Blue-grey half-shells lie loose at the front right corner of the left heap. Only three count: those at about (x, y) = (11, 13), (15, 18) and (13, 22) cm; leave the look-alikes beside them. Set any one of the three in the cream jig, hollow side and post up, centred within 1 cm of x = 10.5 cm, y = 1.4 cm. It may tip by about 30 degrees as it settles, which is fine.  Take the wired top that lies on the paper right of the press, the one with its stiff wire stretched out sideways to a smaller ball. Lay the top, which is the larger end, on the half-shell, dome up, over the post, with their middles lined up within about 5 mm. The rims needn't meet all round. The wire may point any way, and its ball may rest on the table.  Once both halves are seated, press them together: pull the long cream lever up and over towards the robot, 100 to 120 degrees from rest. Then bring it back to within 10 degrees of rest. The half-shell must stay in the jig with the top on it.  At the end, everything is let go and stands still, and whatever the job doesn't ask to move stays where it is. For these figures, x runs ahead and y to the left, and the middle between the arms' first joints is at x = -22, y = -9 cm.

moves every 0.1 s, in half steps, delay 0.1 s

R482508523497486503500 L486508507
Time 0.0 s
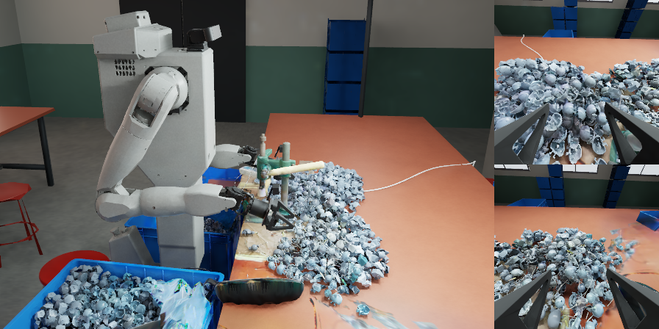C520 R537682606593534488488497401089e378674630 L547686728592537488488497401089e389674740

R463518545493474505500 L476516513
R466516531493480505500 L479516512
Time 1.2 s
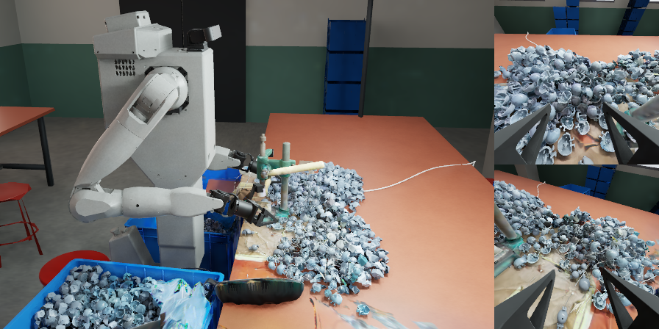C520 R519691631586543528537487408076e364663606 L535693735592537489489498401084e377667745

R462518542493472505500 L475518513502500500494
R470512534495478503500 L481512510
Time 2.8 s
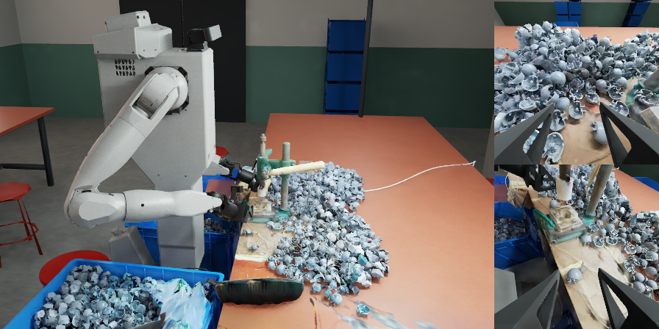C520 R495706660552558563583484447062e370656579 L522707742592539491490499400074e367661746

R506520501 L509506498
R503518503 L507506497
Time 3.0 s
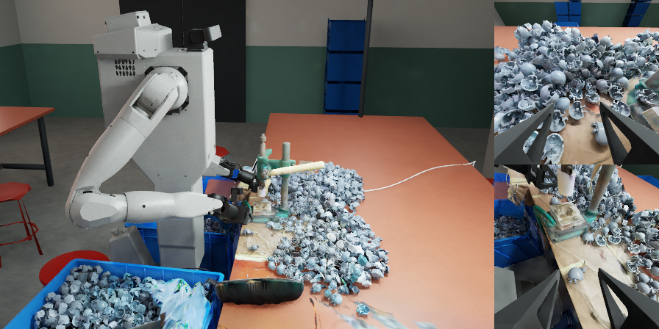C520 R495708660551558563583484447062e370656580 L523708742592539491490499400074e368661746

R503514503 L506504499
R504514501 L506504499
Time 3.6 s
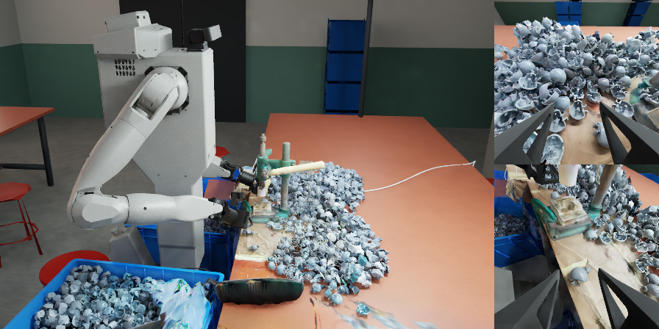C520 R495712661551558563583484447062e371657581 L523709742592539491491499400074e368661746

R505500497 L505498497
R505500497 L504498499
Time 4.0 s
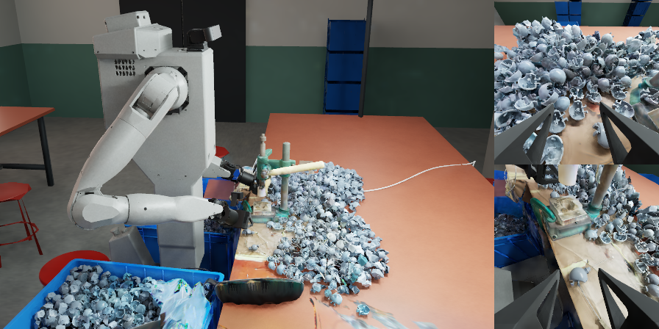C520 R495712661551558563583484447062e371658581 L523709742592538491490499400074e369662746

hold
hold
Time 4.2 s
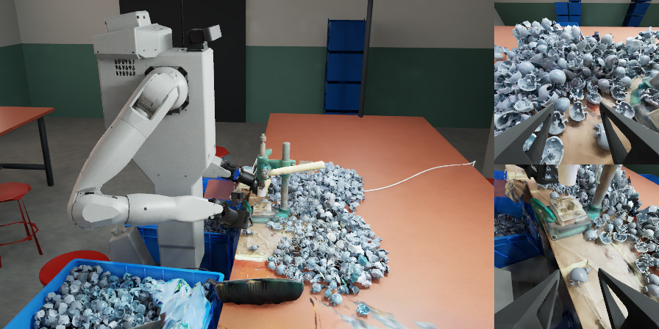C520 R495712661551558563583484447062e371658581 L524709742592538491490499400074e369662746

hold
hold
R503512503500500498490 L504510499502500500460
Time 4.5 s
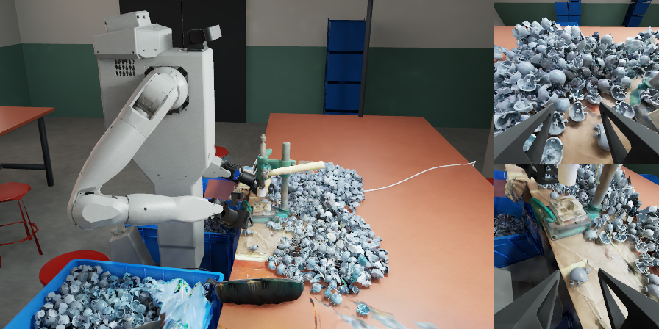C520 R495712661551558563583484447062e371658581 L524709742592538491490499400074e369662746

R507526504500500500490 L507518497502500500460
R506524501500500500495 L507516497500500500460
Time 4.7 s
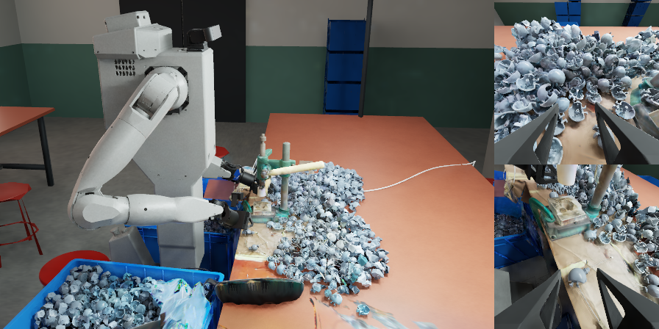C520 R496713661552557563583483447055e371658582 L524710742592538490490499401048e370662746

R504516501 L506514499500500500477
R502514500 L506516499500500500492
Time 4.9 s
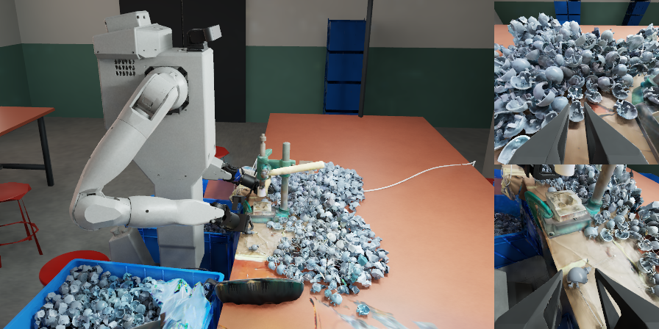C520 R497716661552557563583483447052e372659582 L525712741592538490490499401016e371663746

R502514502 L507518497
R502508500 L504510499
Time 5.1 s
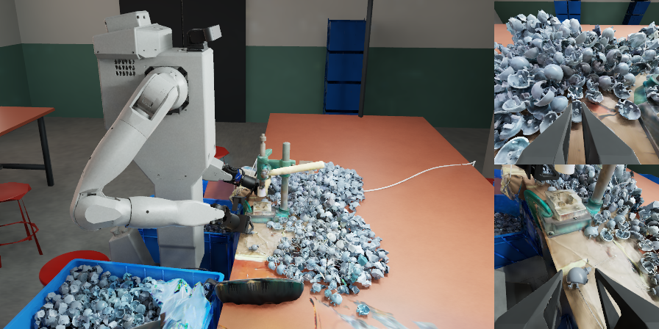C520 R497717661552557563583483447052e372659583 L525714741592539490490499401015e371664746

R502506500 L504506501
R500508500 L506508501
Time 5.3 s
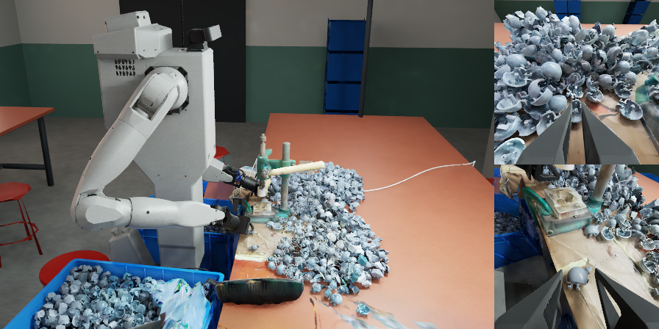C520 R497718661552557563583483447052e372660583 L526715741592539490490499401015e372664746

R500510502 L506514501
R500510502 L506514499
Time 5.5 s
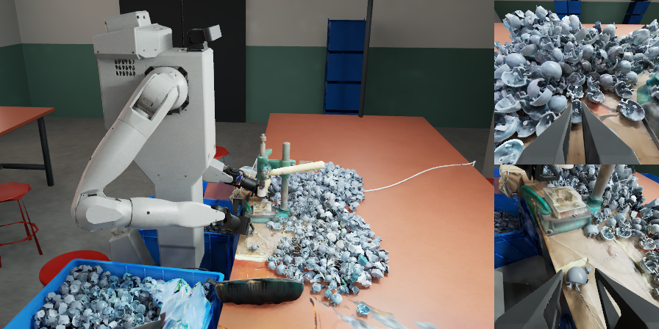C520 R497719661552557563583483447052e373660583 L526716741592539490490499401015e373664746

R500506500 L504510499
R500504500 L502504500
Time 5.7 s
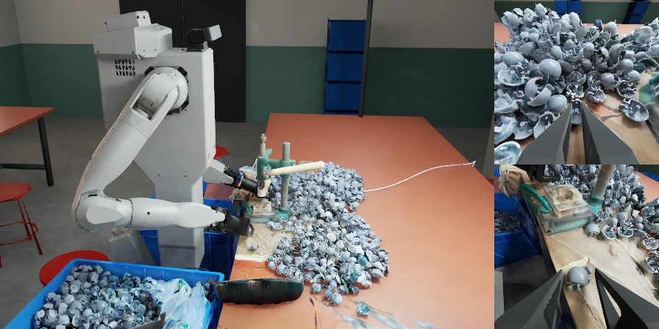C520 R497719661552557563583483447052e373660583 L527717741592538490490499401015e373665746

hold
hold
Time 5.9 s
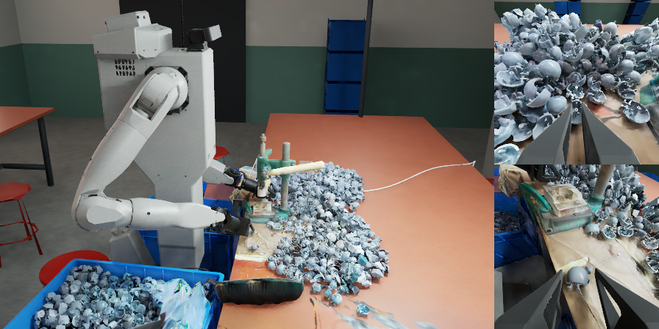C520 R497720661552557563583483447052e373660583 L527717741592538490490499401015e374665746

L498504500
L498504500
hold
R500500500500500500495 L498502500500500500495
R500500500500500500495 L498502500500500500495
R500500500500500500491 L500502500500500500494
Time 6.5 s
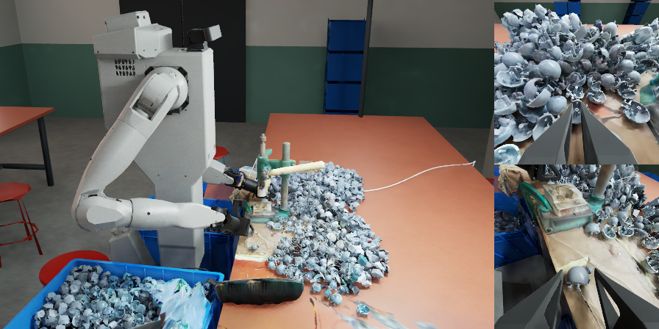C520 R497720661552557563583483447049e373660583 L527717741592538490490499401012e374665746

R500500500500500500491 L500502500500500500495
R500500500500500502491 L500502500500500500495
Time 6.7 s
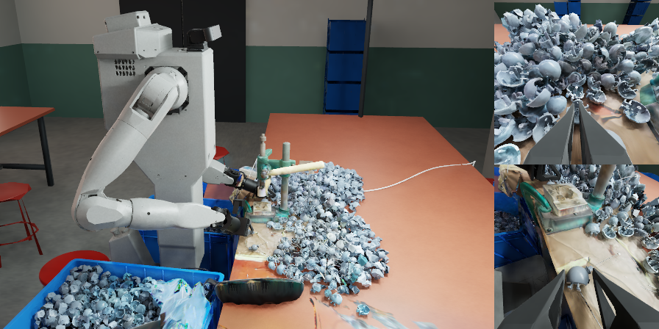C520 R497720661552557563583483447042e373660583 L527717741592538490490499401006e374665746

R500500500500500500491 L500500502500500500495
R500498500500500500491
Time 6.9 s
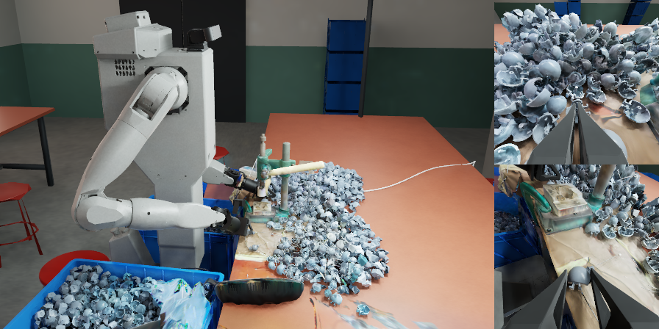C520 R497720661552557563583483447036e373660583 L527717741592538490490499401004e374665746

R500500500500500502491
R500500500500500500495 L500500500500500500506
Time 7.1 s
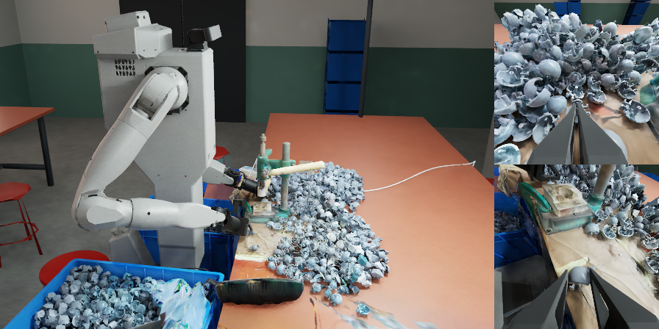C520 R497720661552557563583483447034e373660583 L527717741592538490490499401004e374665746

R500500500500500500495
R498500500500500500495
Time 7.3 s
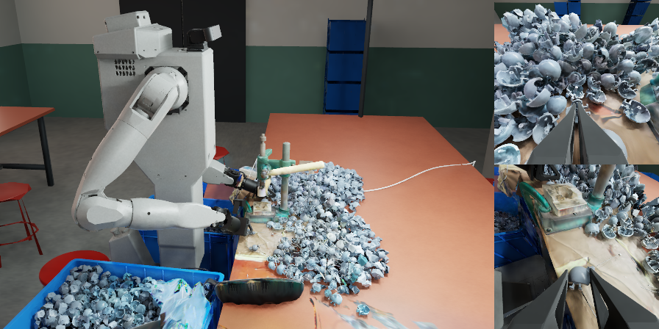C520 R497720661552557563583483447034e373660583 L527717741592538490490499401004e374665746

R500500500500500500505
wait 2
R500478500506504501500 L496468499500508498500
R500458502510508502500 L490436498498516498500
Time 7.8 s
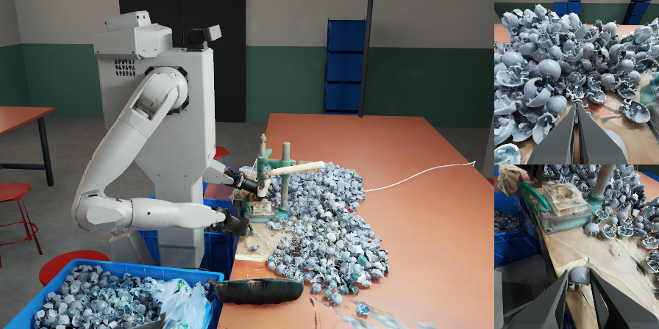C520 R497719661552557563583484446034e373660583 L527717741592538489489499401004e373665747

R504452511516512502500 L482430490497524493500
R504460519518512502500 L474448486498528491500
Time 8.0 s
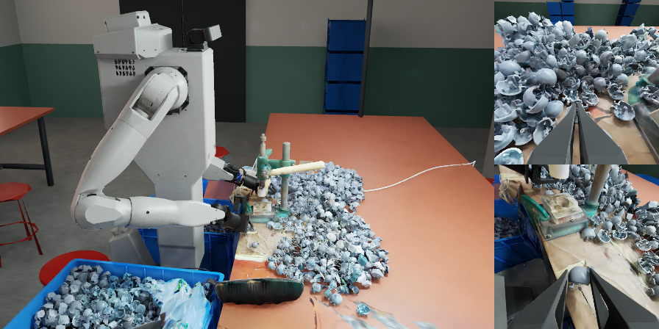C520 R498714662554555564581486443034e371660584 L526710739591537482481498402004e372663750

R508470527520514503500 L465474474497532493500
R513474532520516503500 L461482466497534493500
